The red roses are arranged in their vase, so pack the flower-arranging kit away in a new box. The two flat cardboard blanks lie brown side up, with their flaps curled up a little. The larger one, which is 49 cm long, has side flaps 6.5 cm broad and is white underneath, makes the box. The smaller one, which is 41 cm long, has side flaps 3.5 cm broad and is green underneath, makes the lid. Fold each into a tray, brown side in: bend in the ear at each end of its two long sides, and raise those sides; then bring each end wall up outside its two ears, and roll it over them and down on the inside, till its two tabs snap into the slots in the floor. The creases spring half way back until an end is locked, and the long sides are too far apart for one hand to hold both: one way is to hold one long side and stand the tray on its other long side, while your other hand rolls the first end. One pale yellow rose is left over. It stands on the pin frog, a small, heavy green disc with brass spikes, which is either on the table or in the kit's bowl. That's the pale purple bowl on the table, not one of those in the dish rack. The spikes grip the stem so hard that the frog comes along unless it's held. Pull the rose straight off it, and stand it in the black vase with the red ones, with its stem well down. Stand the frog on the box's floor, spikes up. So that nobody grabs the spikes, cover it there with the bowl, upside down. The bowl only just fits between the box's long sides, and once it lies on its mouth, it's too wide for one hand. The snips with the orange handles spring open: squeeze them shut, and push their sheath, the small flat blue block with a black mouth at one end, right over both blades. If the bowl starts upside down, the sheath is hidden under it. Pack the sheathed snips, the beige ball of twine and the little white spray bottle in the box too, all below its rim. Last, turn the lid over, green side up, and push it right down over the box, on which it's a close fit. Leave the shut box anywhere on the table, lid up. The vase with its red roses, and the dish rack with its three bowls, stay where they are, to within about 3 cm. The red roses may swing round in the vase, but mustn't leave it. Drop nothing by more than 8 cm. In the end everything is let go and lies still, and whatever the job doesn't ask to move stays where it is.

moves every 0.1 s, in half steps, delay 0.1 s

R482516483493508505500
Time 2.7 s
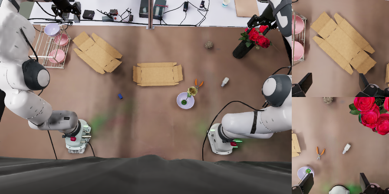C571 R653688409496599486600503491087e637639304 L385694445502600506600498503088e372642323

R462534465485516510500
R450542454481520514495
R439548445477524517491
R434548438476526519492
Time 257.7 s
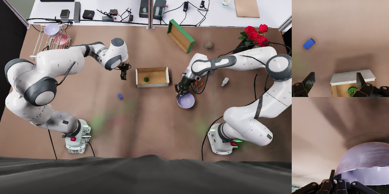C571 R557792349461564434586499449007e662673345 L460766386500600496512504599080e386641316

R495506497 L473484503509480500500
R495506497 L477486503510486499500
R495506497 L480488503508490498500
R495506497 L482488504508492498500
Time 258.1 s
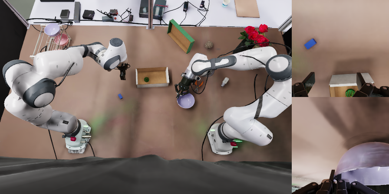C571 R557792349461564434586499449007e662673345 L458766385499600496506504600080e385640314

R495506497 L483488506508492498500
R495506497 L484488507510492499500
R495506497 L485488506507494499500
R495506497 L491490500504496500500
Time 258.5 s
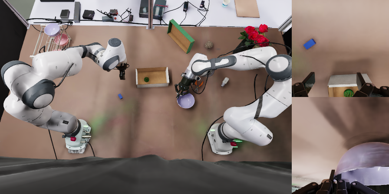C571 R557792349461564434586499449007e662673345 L457765386500600498503502600080e385640312

R495506497 L497494498
R495506497 L504498497
R495506497 L505504498
R495506497 L505506498
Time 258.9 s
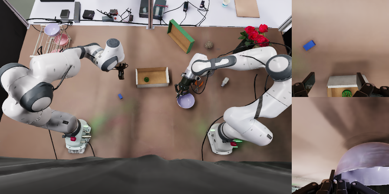C571 R557792349461564434586499449007e662673345 L455764386500600500502500600080e384639310

R495506497 L503506502
R495506497 L503504502
R496506495 L503504502
R496506495 L505504503
R496506495 L505504503
R496506495 L505504503
R492486498509502496493 L505504503
R491464500517502491493 L505504503
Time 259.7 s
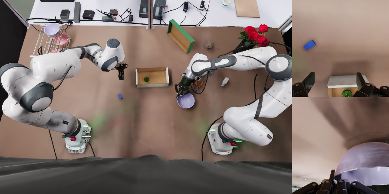C571 R557792349461564434586499449007e662673345 L455764386500600500502500600080e384639310

R480456503528500483492 L505504503
R482452504537500475492 L505502503
R491462509545498465493 L505500503
R498474508548498460493
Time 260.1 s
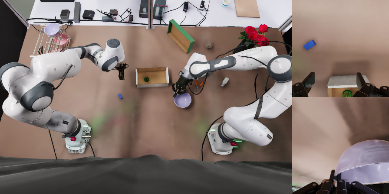C571 R550787350461571442585504448007e659668343 L456764386500600499502501600080e384639310

R500484512549500457493
R497490514549500457493
R495492518551500458493
R493490521550500459493
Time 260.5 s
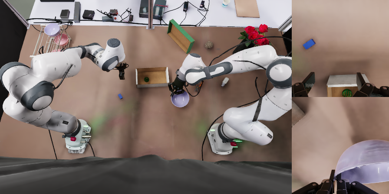C571 R545785351472587459586504450007e647656334 L456764386500600499502501600080e384639311

R491490525552502460493
R491488529554502461493e378434386
R490490534553504463493
R488486537555504464493
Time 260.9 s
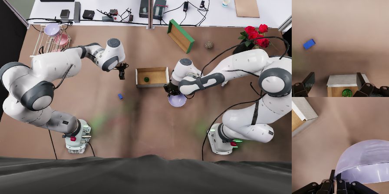C571 R539785351486597478587502451007e632647325 L456764386500600499502501600080e384639311

R484480541554504466493
R477474545553504470493
R472472546552506472493
R475472545551506471493
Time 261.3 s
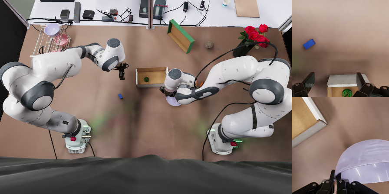C571 R535786352501600503588501453007e619645317 L456764386500600499502501600080e384639311

R472470546551508471493
R467468546551508471493
R462472543548508472493
R459478541547508474493
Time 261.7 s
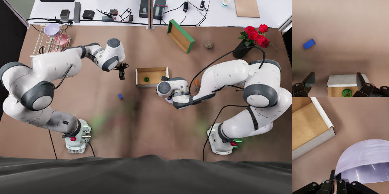C571 R531785355514595527589500454007e611646315 L456764386500600499502501600080e384639311

R454484541546508475493
R454486541546508475493
R454486541546508475493
R452484540548508476493
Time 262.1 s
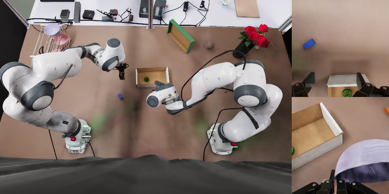C571 R526784357525584548589499455007e601651318 L456764386500600499502501600080e384639311

R451486539549508477493
R452488537549508477493
R453492535549508477493
R453494535551508478493
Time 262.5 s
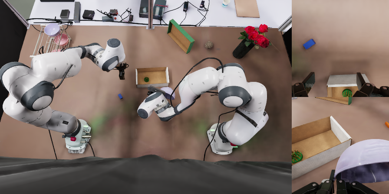C571 R520785359534568565590498456007e588660319 L456764386500600499502501600080e384639311

R451496534551508478493
R451496534551508478493
R453496531550508480493e402606459
R457494528546510482493e414602457
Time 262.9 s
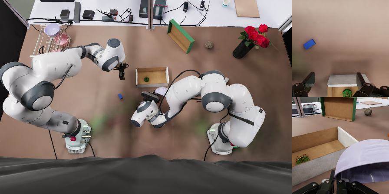C571 R514789361539547579590498456007e574673317 L456764386500600499502501600080e384639311

R463488525540510486493
R472484521534508489493
R482482520527508492493
R491480520524508495493
